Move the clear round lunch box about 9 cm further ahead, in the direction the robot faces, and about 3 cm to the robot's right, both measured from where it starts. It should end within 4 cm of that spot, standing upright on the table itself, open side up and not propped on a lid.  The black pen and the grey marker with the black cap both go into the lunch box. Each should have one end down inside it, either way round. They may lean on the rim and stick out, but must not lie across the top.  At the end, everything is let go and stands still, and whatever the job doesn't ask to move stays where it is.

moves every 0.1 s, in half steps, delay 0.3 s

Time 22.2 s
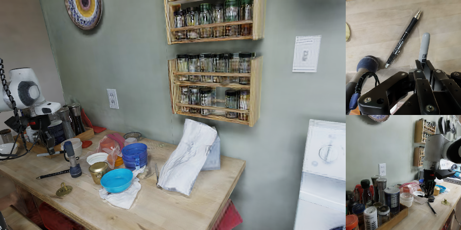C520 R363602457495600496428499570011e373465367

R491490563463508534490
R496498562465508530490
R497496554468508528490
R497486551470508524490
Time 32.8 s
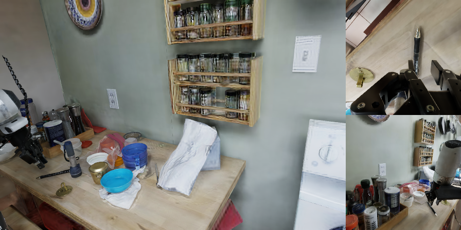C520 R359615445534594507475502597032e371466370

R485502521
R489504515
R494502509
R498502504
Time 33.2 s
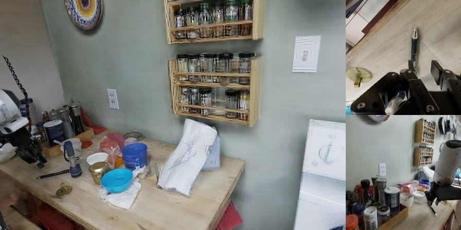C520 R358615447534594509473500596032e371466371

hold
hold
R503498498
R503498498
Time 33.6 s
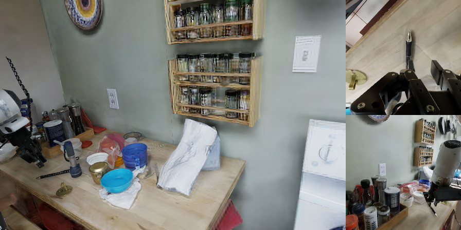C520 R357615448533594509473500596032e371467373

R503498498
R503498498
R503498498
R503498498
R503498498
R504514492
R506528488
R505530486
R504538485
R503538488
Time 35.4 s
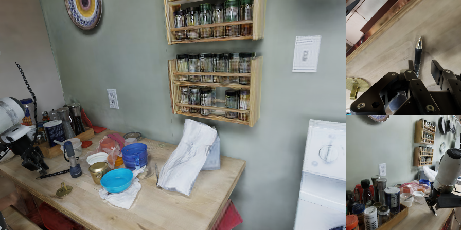C520 R359623445536593509473501596032e375469380

R489516498499500506500
R488510501
R490508503
R490508503
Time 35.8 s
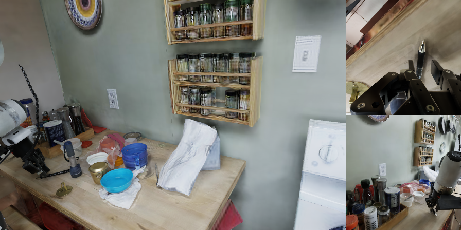C520 R359625444535593509473501596032e375470381

R490508503
R490508503
R491506501
R494504502
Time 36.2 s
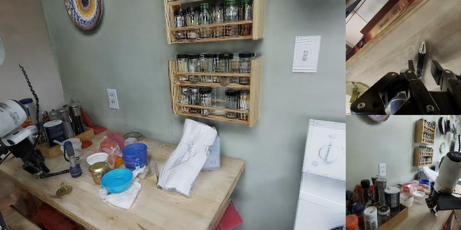C520 R359625444534593509473500596032e376470382

hold
hold
hold
hold
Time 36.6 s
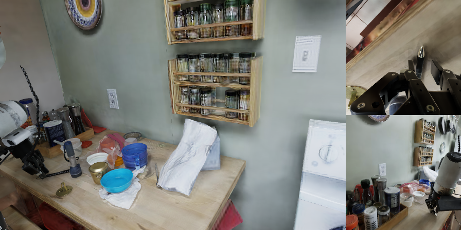C520 R358626445533594509473500596032e376471383

hold
R502498499500500500468
R502498499500500500468
R502498499500500500471
R502498499500500500481
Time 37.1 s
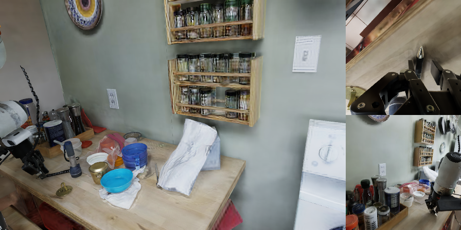C520 R358626445533594509473500596030e376471383

R502498499500500500489
R502498499500500500490
R502498499500500500490
hold
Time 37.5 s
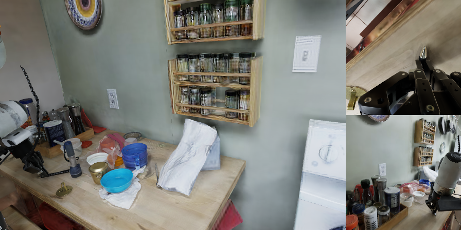C520 R358626445533594509473500596010e376471383

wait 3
R496488518
R491478536
R490452544
R490428541498498501490
R497404527492494513490
R507394510485490521490
R516412501488490518490
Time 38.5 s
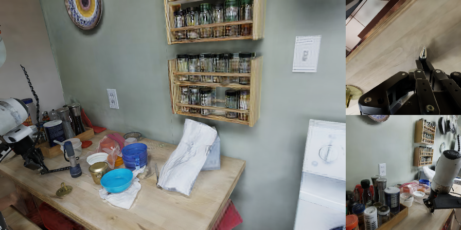C520 R355623450530595509474499596010e375470380

R519414496488488524490
R517416490485486531490
R515414497481484538490
R517412503479484540490
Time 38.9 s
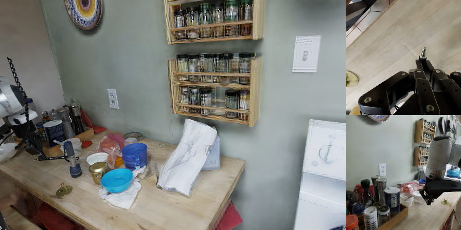C520 R355609454518598505471501596010e371466369

R509418516476482542490
R498424524476482545490
R489436535473482549490
R486446545473482551490
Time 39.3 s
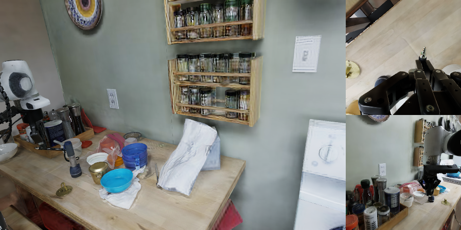C520 R359597456498600498465501594010e370464361

R485458555471482553490
R487468561470482554490
R488482548476486542490
R488486548476488539490
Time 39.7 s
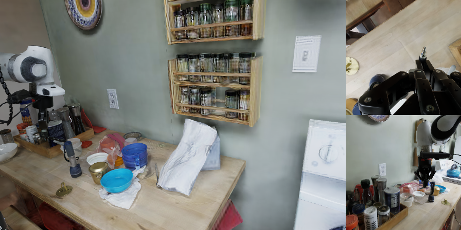C520 R360587461478597488458501591010e373465365

R488486541479488535490
R485482538480488534490
R488482531482490530490
R490484527484492529490
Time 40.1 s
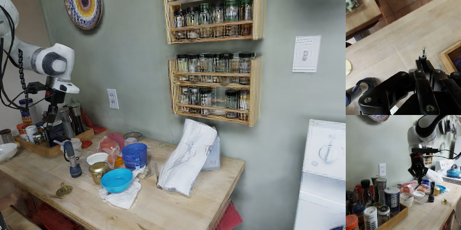C520 R360584468463590479453501588010e380468376

R489486523486492525490
R490486520486494522490
R490486517486494522490
R490486517486494522490
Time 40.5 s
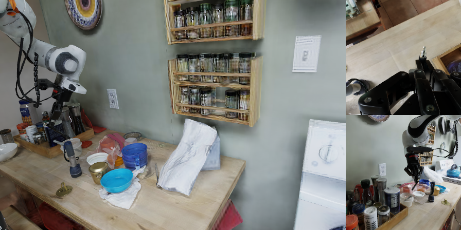C520 R361583473455585473450500586010e385472383

R492486516486494522491
R491488511488494518490
R490490507491496514490
R488490501491496511491
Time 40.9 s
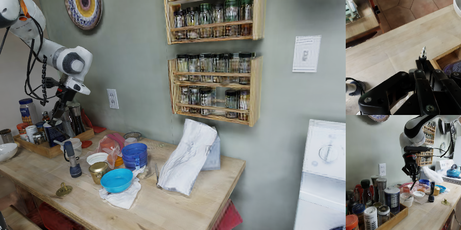C520 R361582475450581470448500586010e388474388

R488490497493496510490
R489490495493496510491
R488490494494496509490
R492492496495498506490
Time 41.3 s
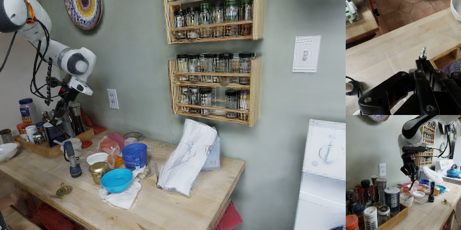C520 R361582477448580469448500585010e389476390

R496496498496498505491
hold
hold
hold
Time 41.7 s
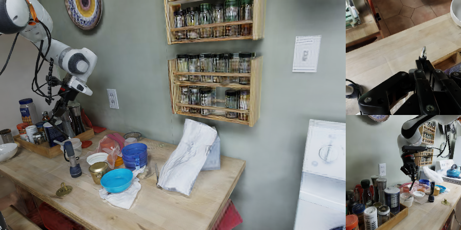C520 R360580476446577466447500585010e390477391

hold
hold
hold
R503522500
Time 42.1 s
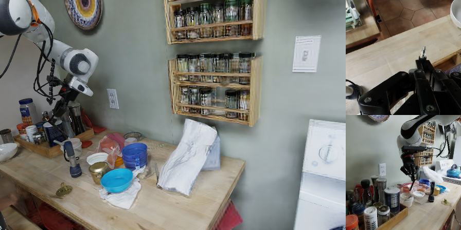C520 R360580476445576465446500584010e391478393

R508546504
R512568506
R515580511
R518580512
R520570510504500495490
R519552509503500493490
R519542509504500492490
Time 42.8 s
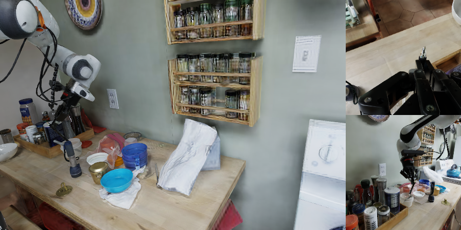C520 R360588477443574464447500585010e392480395

R517536510504500492490
R517536510504498492490
R516536508504498492490
R517536510504498492490
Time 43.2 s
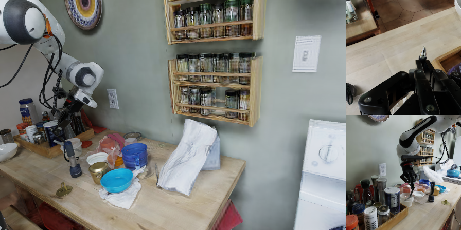C520 R361594477443574464447500585010e394483398

R517536510504498492490
R517534510504498492490
R516530508504500492490
R515524507504500492490
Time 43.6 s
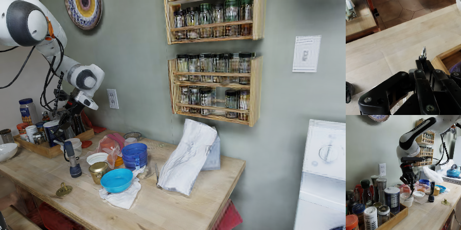C520 R361597477443574464447500585010e395484399

R513520508504498492490
R513516508504498492490
R513516508504498492490
R512516506504498492490
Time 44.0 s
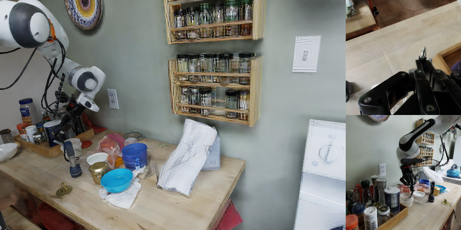C520 R362598477443574464447500585010e395485400

R511514505504498492490
R504510502
R500506500
R499504498
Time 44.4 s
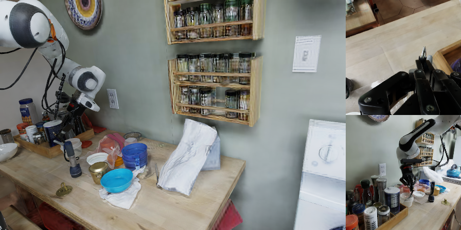C520 R363599478444576465447500585010e395485400

hold
hold
R502500496
R500498497
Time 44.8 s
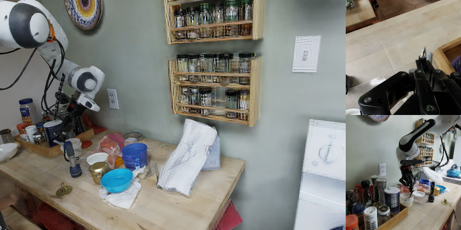C520 R363600479446577465446500584010e395485400

R499498496
R499498496
R499498496
R499498496
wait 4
R500496500500502500522
R500496500500502500522
R500498500500502500522
R500500500498502501513
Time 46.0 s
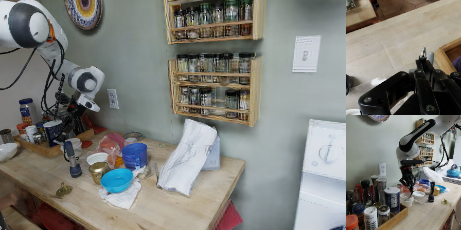C520 R363600478446577465446500584010e394485400

hold
hold
hold
hold
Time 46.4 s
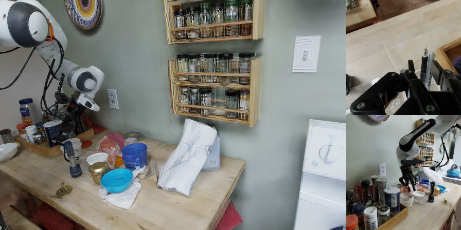C520 R363600478446577465446500584033e394484400

hold
R497500502
R496500501
R496500501
R503466498
R509434496
R516398491506500491500
R520372490513498481500
R517364486520498466500
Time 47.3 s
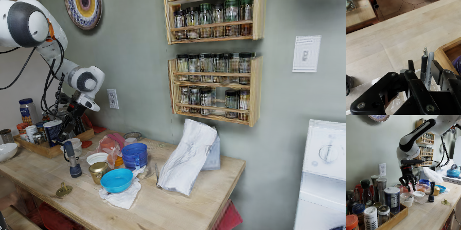C520 R364599478445577466447500585033e394483398

R512366476524498455500
R511388467523496454500
R512408469524498455500
R511448475518498467500
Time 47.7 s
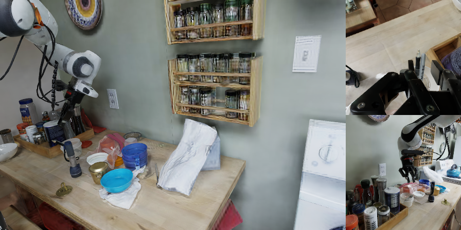C520 R366581480453584473448498585033e389476389

R512478482511498477500
R512500489505498486500
R512510496503498490500
R510510500503498493500
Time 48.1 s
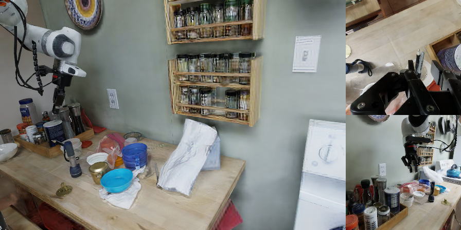C520 R366568477467593481447499585033e382469377

R508506501503498493500
R507502503
hold
hold
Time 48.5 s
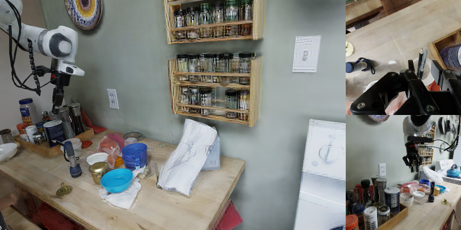C520 R367570476470593481447500585033e380468375

R497496500
R499496498
hold
hold
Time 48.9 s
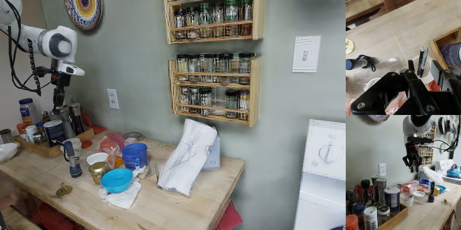C520 R368570476471594482446500584033e380468375

hold
hold
hold
hold
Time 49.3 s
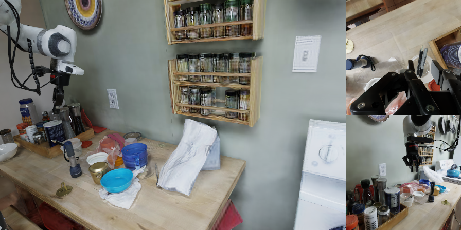C520 R368569476471594482446500584033e380468375

hold
hold
hold
hold
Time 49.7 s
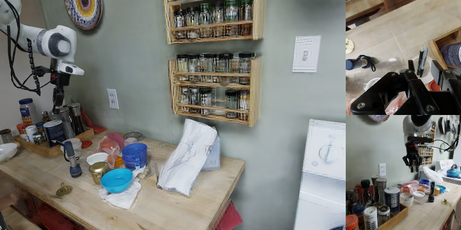C520 R368570476471594482446500584033e380468375

hold
hold
hold
hold
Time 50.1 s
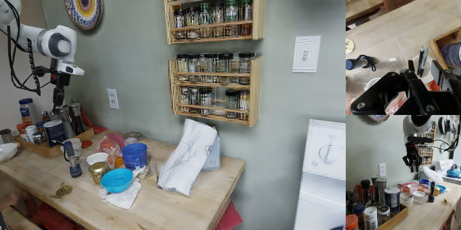C520 R368570476471594482446500584033e380468375

hold
hold
hold
hold
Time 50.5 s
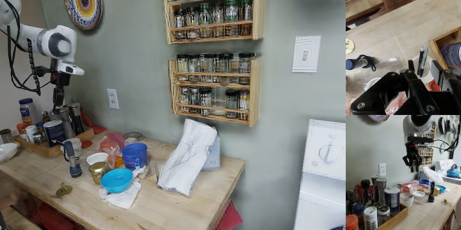C520 R368570476471594482446500584033e380468375

done
